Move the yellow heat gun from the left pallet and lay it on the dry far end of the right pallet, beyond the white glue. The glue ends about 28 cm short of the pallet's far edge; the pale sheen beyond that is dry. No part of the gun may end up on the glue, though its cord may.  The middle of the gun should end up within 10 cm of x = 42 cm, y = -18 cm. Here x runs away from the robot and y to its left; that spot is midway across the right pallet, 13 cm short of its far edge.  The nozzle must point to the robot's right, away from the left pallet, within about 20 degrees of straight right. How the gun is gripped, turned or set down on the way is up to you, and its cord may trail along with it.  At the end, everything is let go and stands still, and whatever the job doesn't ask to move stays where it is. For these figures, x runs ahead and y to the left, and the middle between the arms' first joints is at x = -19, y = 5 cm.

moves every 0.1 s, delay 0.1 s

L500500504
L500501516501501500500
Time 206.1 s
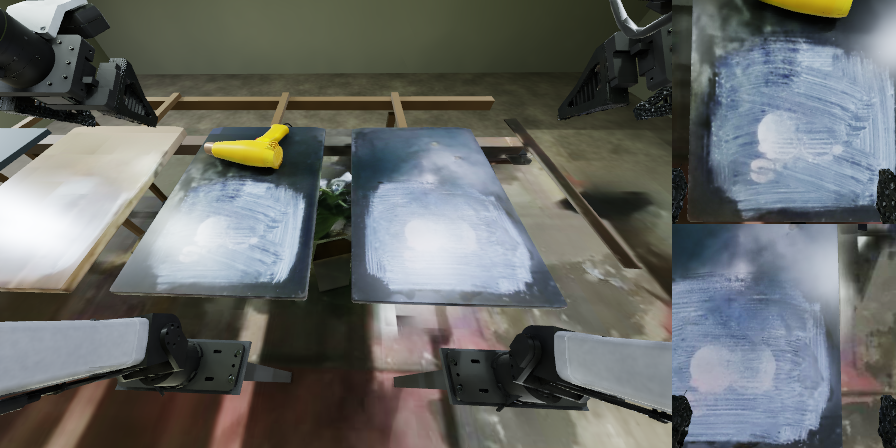C554 R587540320502587550600500497094 L423543322501588547600501497094

L500504534501503500500
L502505555503504500500
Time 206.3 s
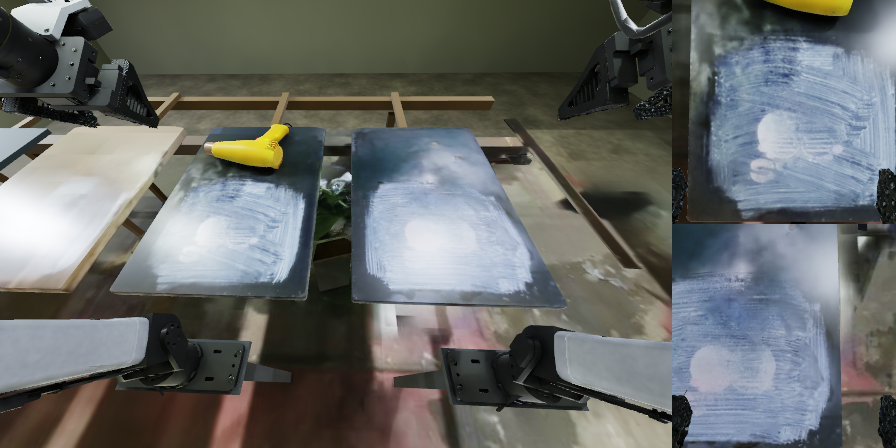C554 R587540320502587550600500497094 L423544323501589545600500497094

L504506575506506500500
L508509588509508500500
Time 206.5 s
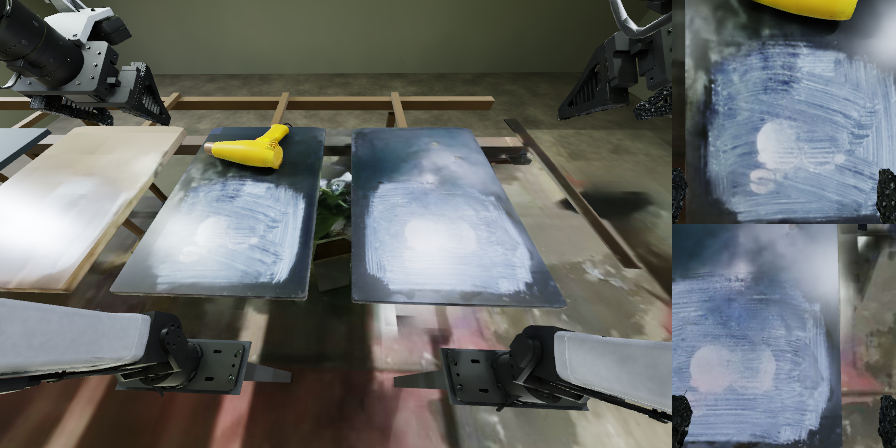C554 R587540320502587550600500497094 L423547331502590543600500495094

L511516597510509499500
L516524602511510499500
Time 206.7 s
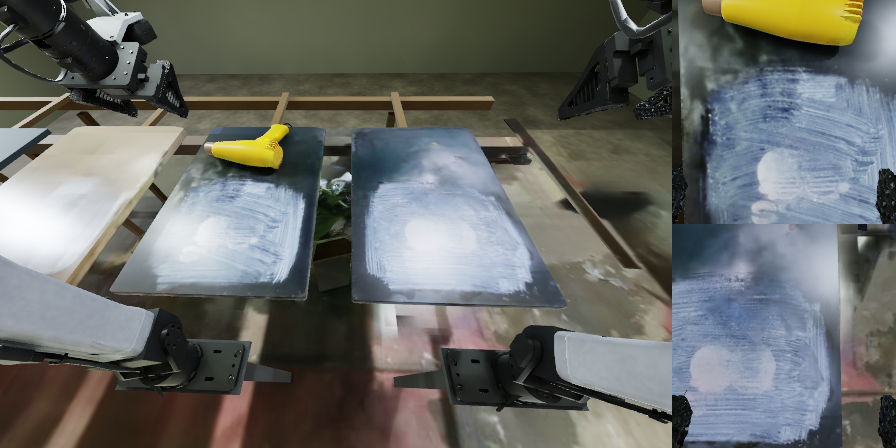C554 R587540320502587550600500497094 L423551345504590544600500492094

L521532604511511498500
L526539601511511498500
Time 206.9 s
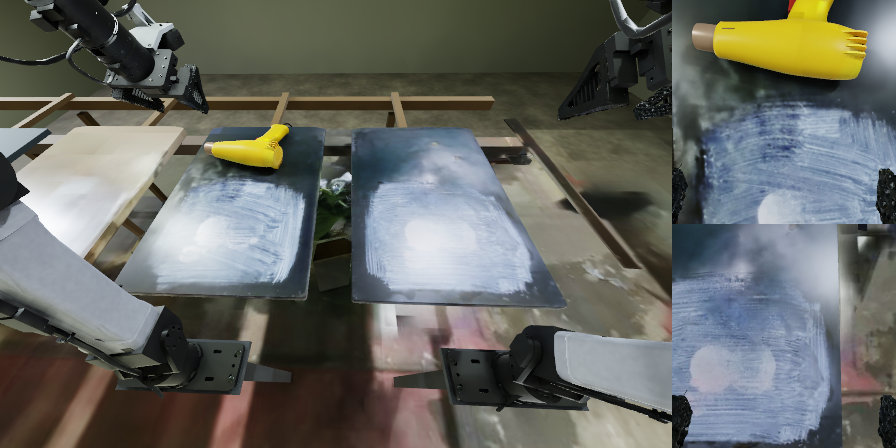C554 R587540320502587550600500497094 L424558360505589545599500489094

L529543595512512498500
L530544585512511498500
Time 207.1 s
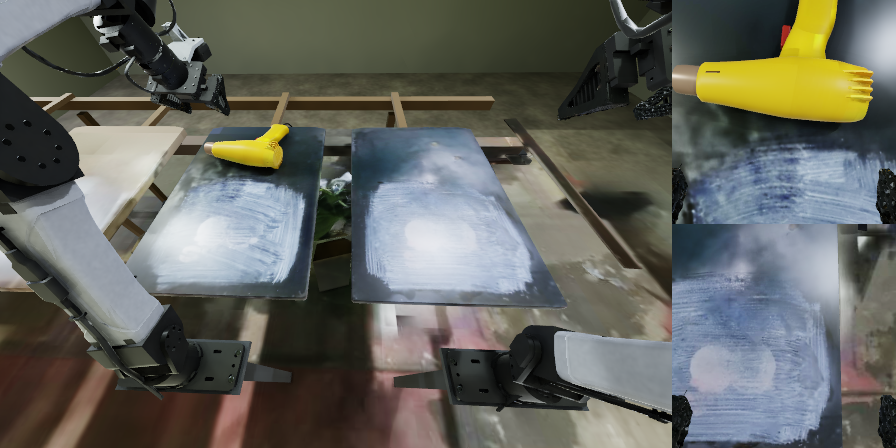C554 R587540320502587550600500497094 L427567375508589546599499485094

L530542574512511498500
L528536563511510497500
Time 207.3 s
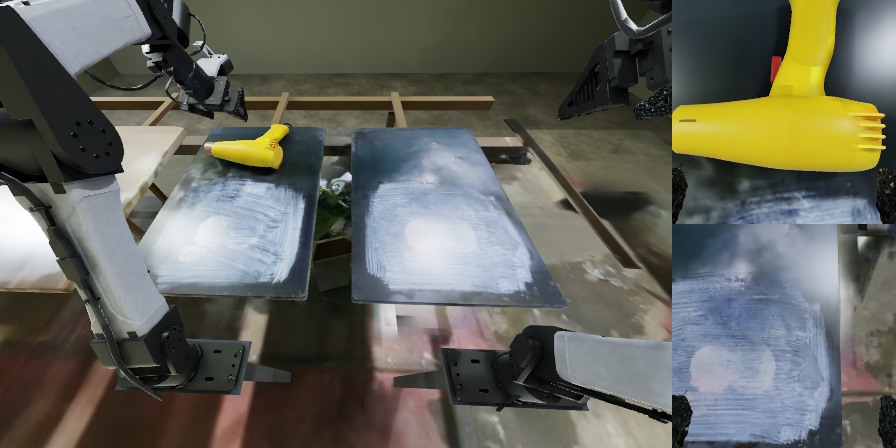C554 R587540320502587550600500497094 L431578386510588547598499481094

L525526550510509497500
L520513536509507498500
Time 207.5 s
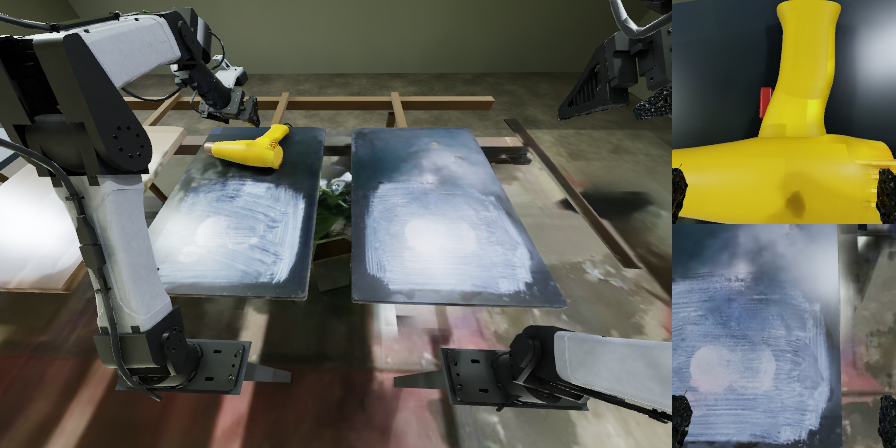C554 R587540320502587550600500497094 L434586395512587548597499478094

L514500523508506498500
L511493515507505499500
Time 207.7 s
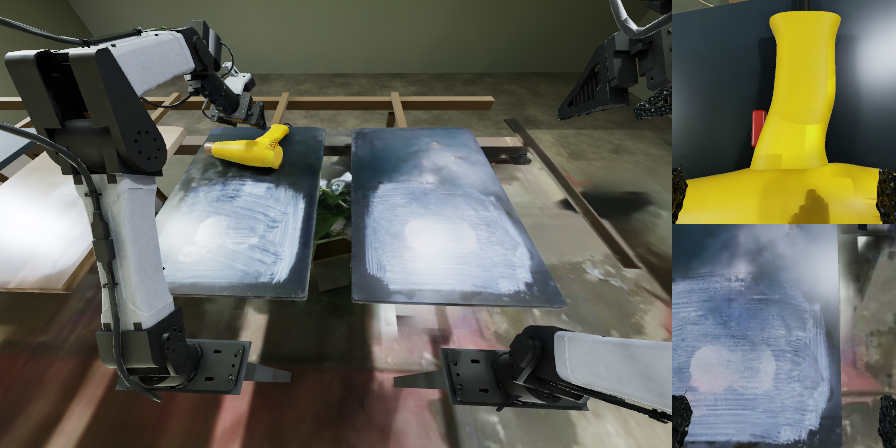C554 R587540320502587550600500497094 L435590399513586550597499476094

L509491513506504499500
L509493511505504499500
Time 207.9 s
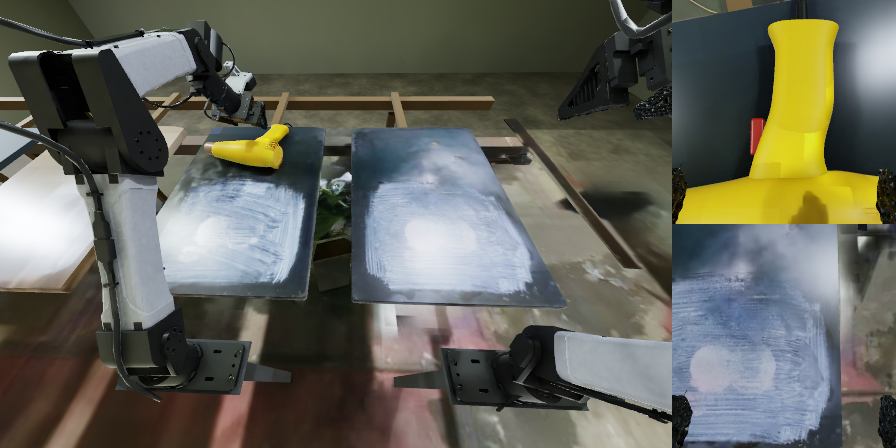C554 R587540320502587550600500497094 L436589400513585551597499476094

L509493510505504499500
L509496509504504499500
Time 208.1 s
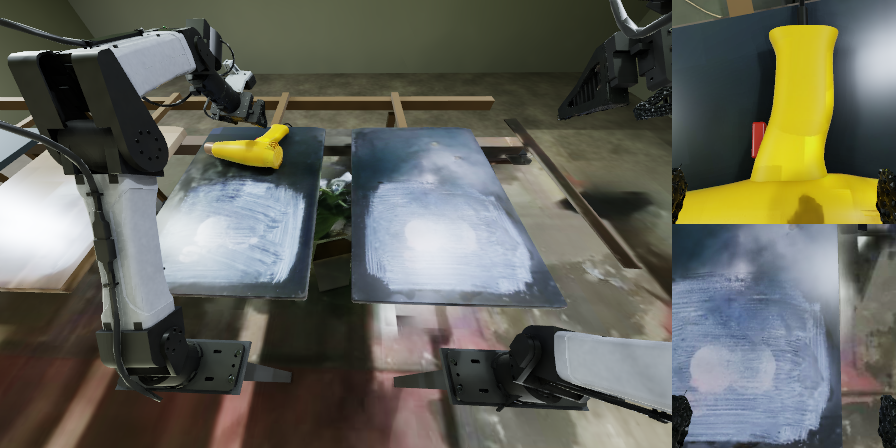C554 R587540320502587550600500497094 L436589400514584552597500476094

L508498507503504499500
L506499505502503499500
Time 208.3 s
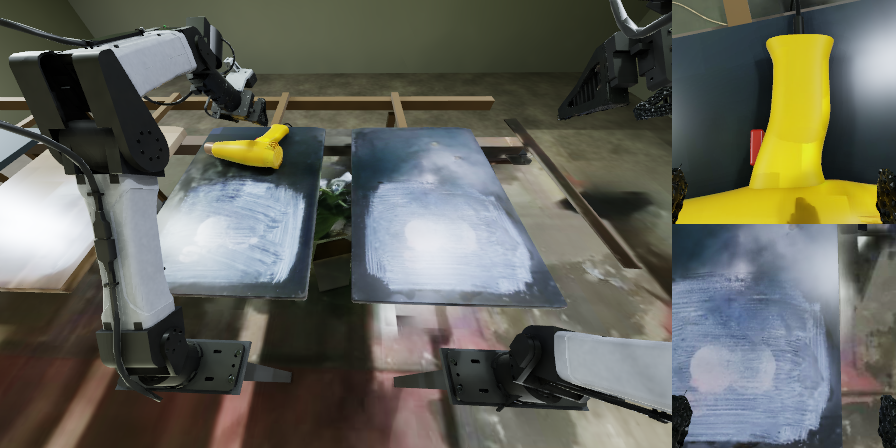C554 R587540320502587550600500497094 L437588401515583553597500474094

L503501502
hold
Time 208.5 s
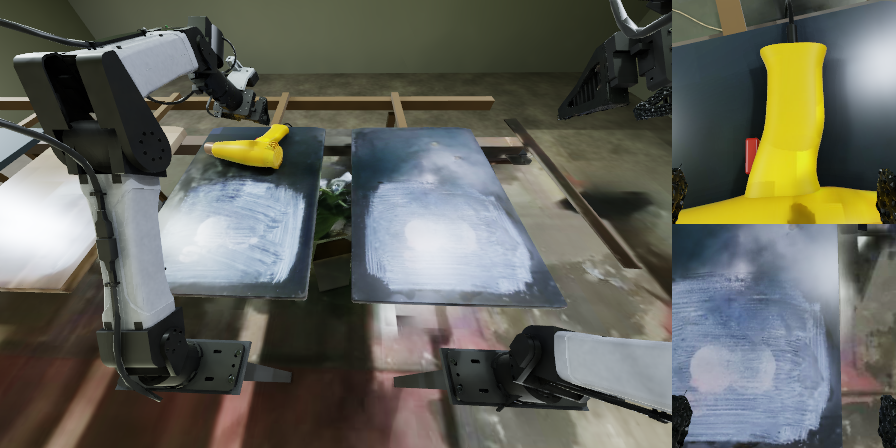C554 R587540320502587550600500497094 L438588402516583554596500472094

hold
hold
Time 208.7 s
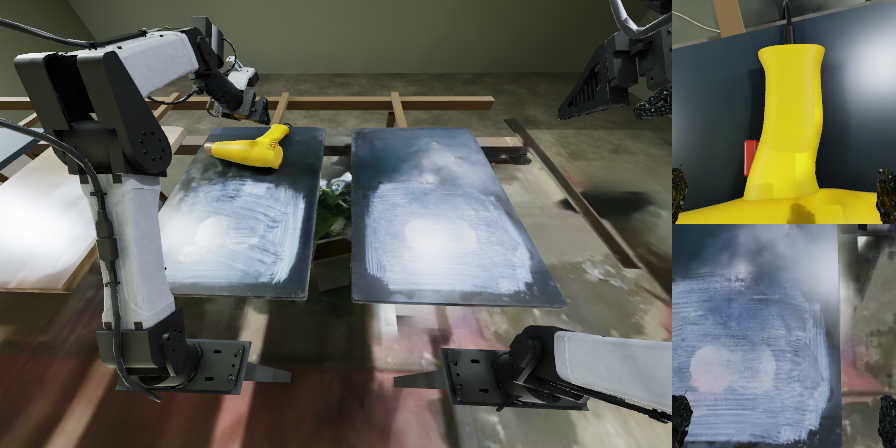C554 R587540320502587550600500497094 L438588402516582554596499472094

hold
L503514505
L507527512498500500500
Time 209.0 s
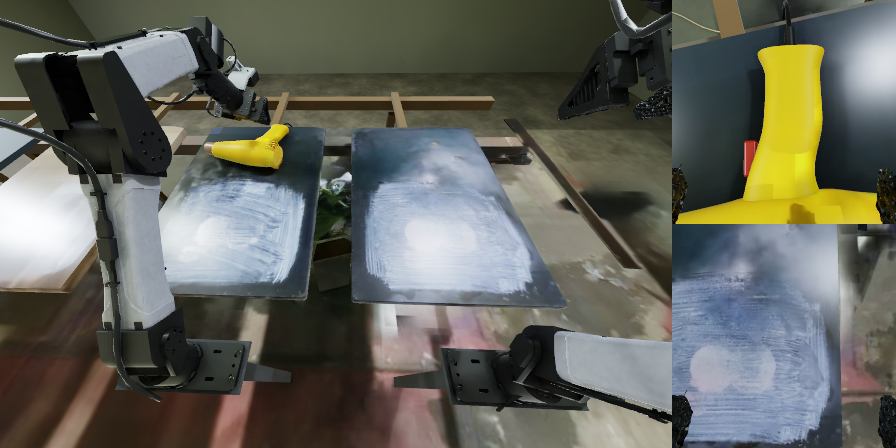C554 R587540320502587550600500497094 L438588403516582554596500472094

L508531513
L508535514
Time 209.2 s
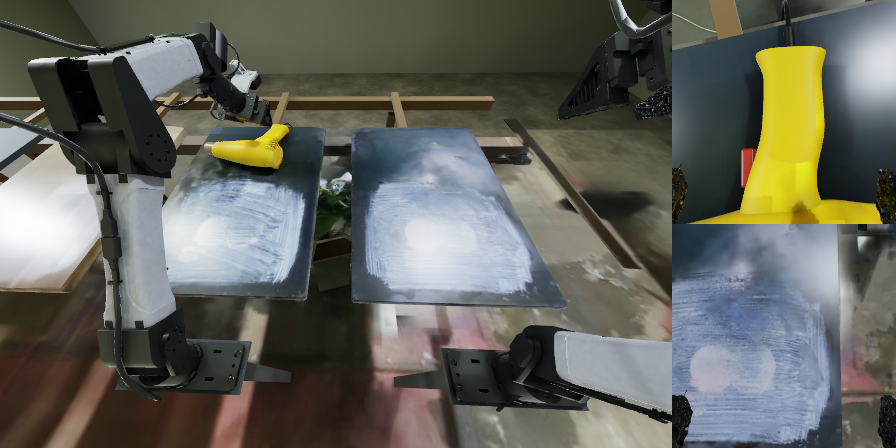C554 R587540320502587550600500497094 L439592405517583554596499471094

L506529512499500500500
L504522515
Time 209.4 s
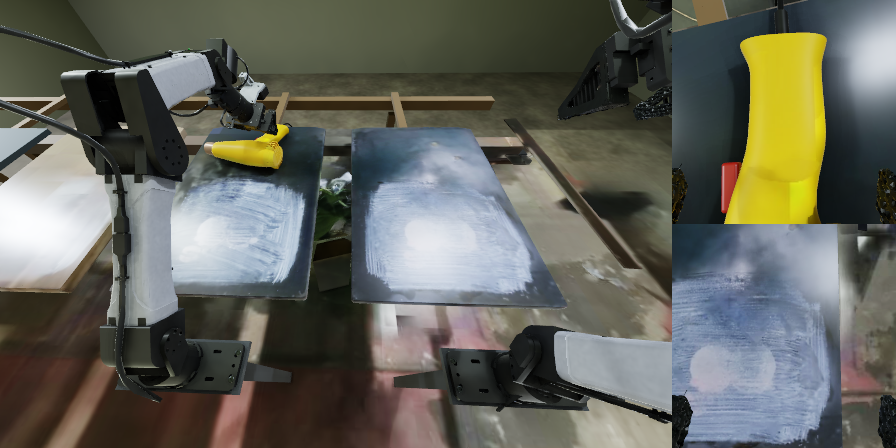C554 R587540320502587550600500497094 L441599406517584551595498470094

L502512512
L502510509
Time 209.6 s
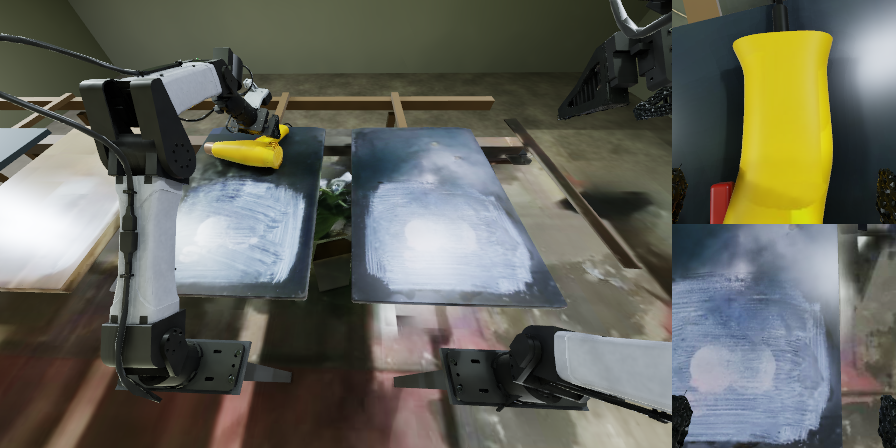C554 R587540320502587550600500497094 L441603408518584551595499470094

L502509508
L501509509
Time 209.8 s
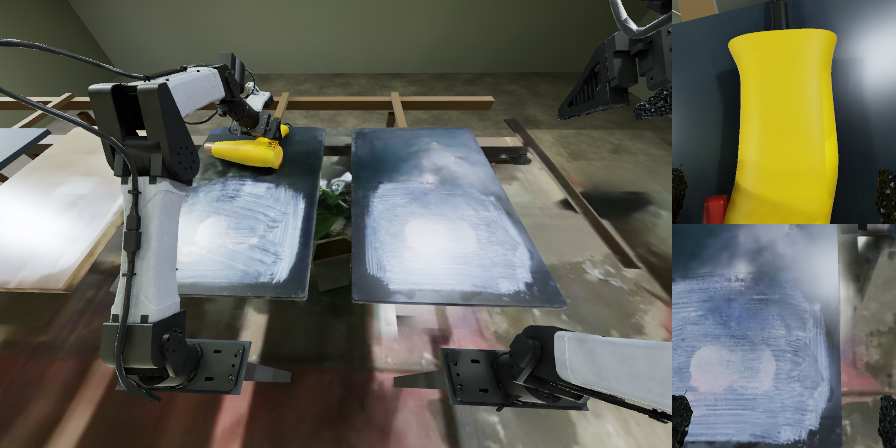C554 R587540320502587550600500497094 L442605409518584552595499469094

L501511508
L501510506
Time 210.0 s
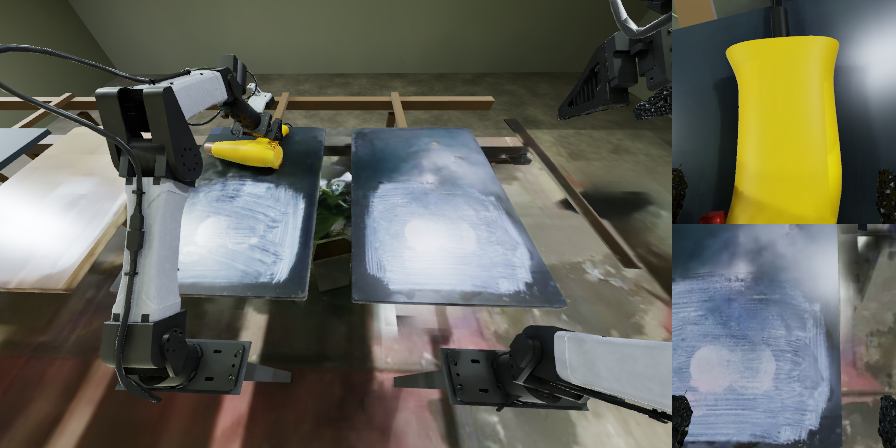C554 R587540320502587550600500497094 L442607411518583552595499469094

L501508505
L501507504
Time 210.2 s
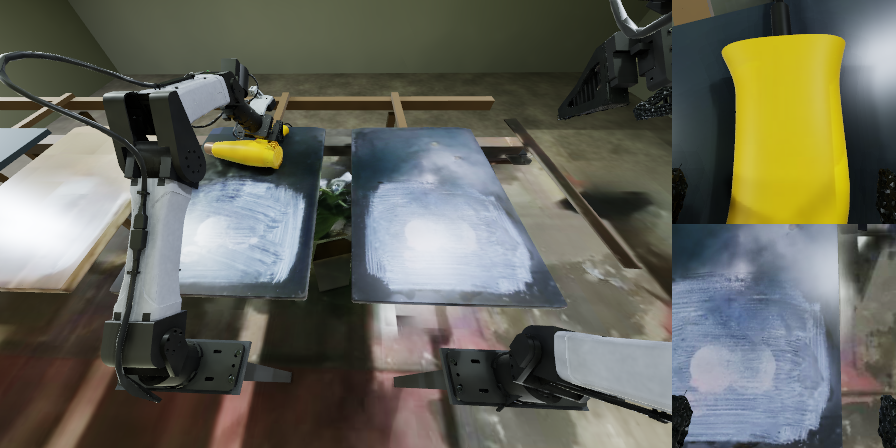C554 R587540320502587550600500497094 L442609412518583552595499469094

L500507505
L500507504
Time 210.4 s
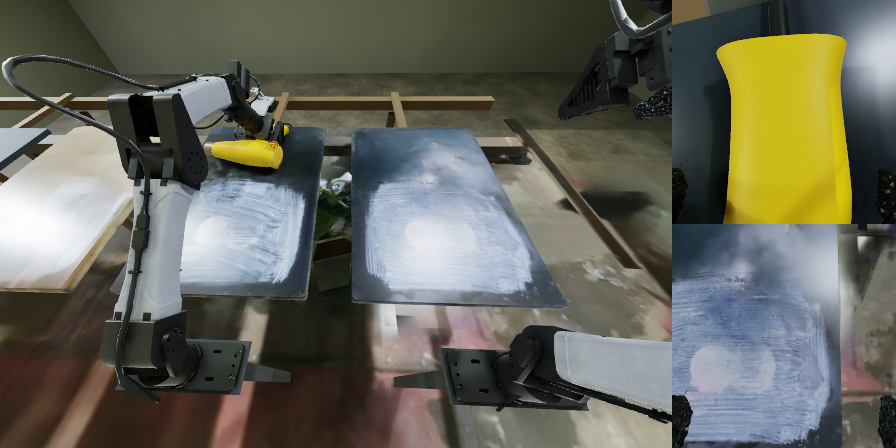C554 R587540320502587550600500497094 L443610412518583552595499469094

L499505503
L499502501
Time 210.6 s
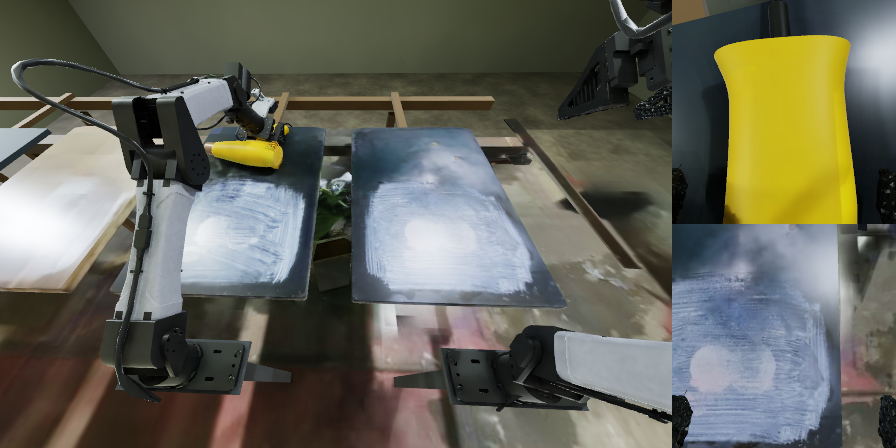C554 R587540320502587550600500497094 L443611413518583552595499469094

hold
L499499501
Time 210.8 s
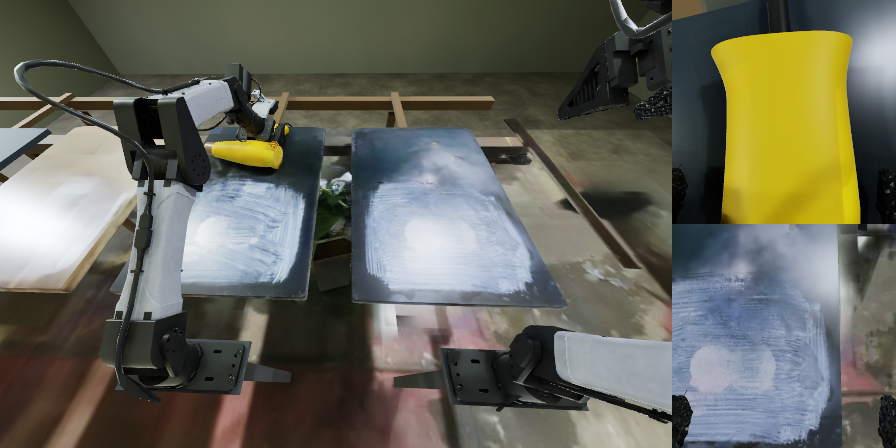C554 R587540320502587550600500497094 L443612413518583552595499469094

hold
hold
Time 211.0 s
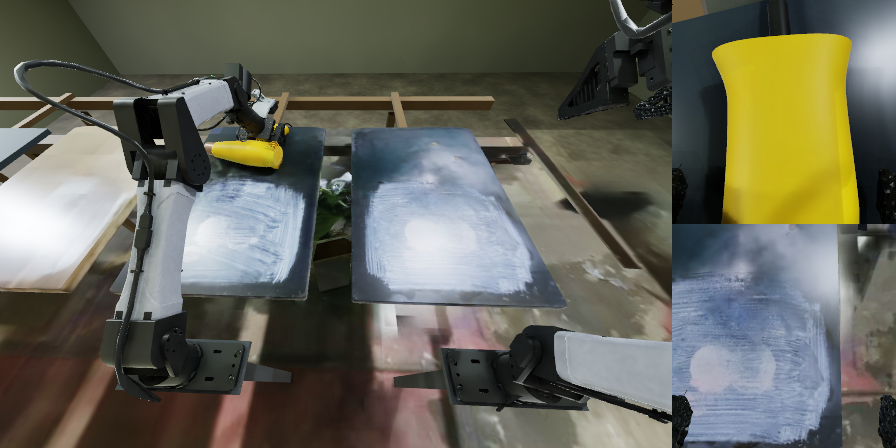C554 R587540320502587550600500497094 L443611413518583552595499469094

hold
L498500501
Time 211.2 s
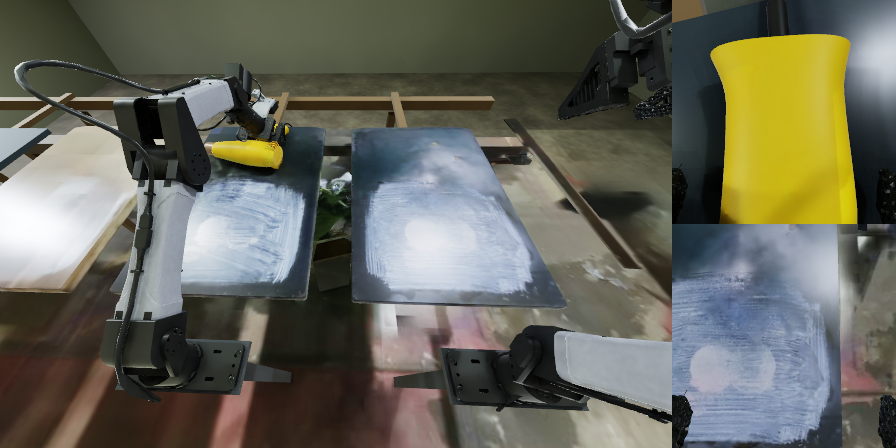C554 R587540320502587550600500497094 L443611413518583552595499469094

L498500501
L498501500
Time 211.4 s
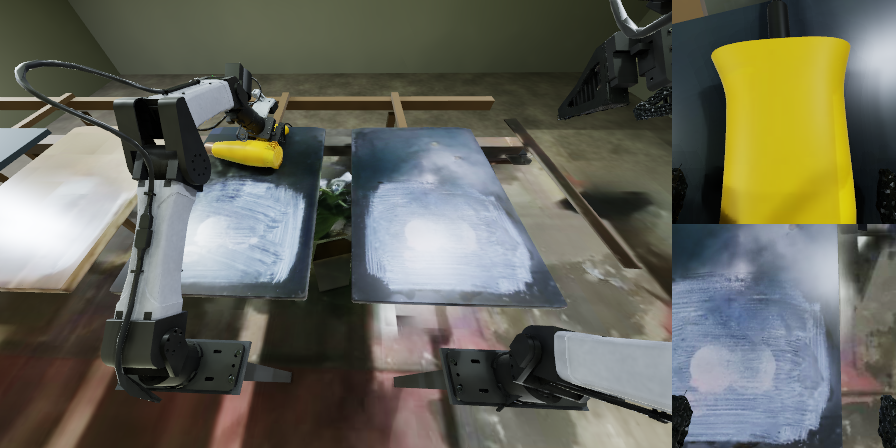C554 R587540320502587550600500497094 L443611413518583553595498470094

L498502499
L498502499
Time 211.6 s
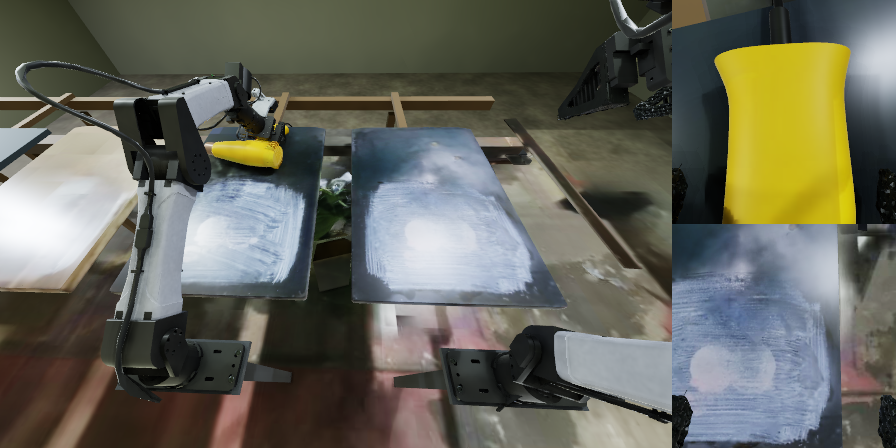C554 R587540320502587550600500497094 L443611413518583553595498470094

L499502499
L499502498
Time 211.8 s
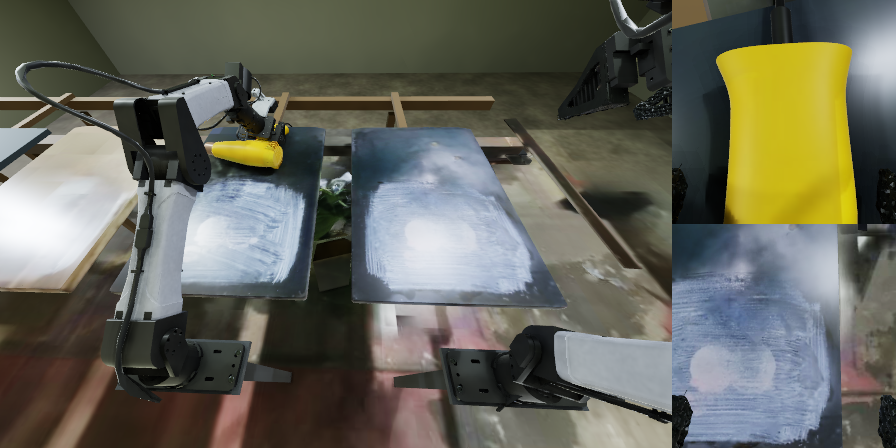C554 R587540320502587550600500497094 L443611414518583553595499470094

L500502499
L500501499
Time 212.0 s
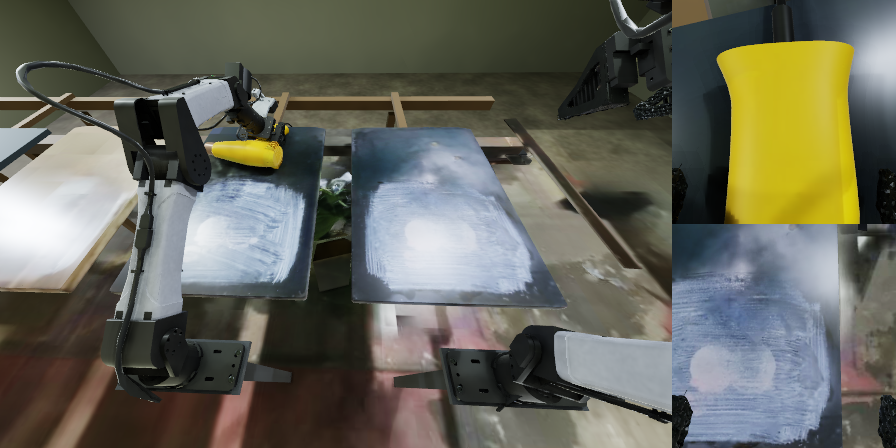C554 R587540320502587550600500497094 L443611413518583553595499470094

L500501499499500501460
L500501499499500501460
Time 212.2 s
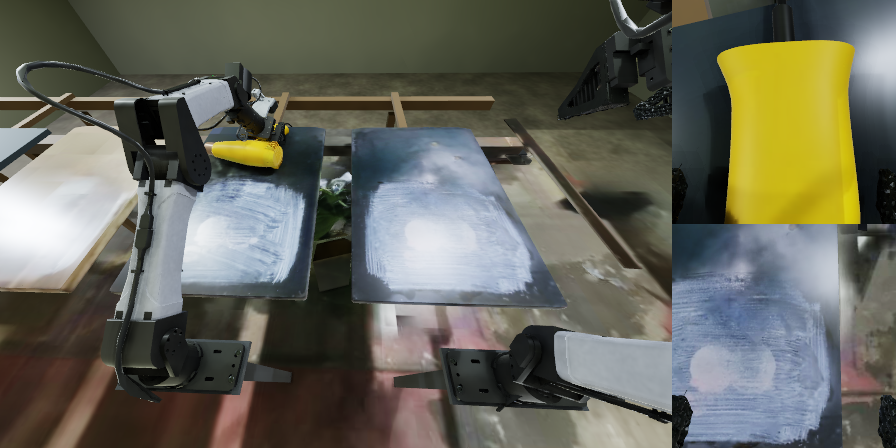C554 R587540320502587550600500497094 L443611414517583553596499470085

L500500498499500500465
L500500498499500500472
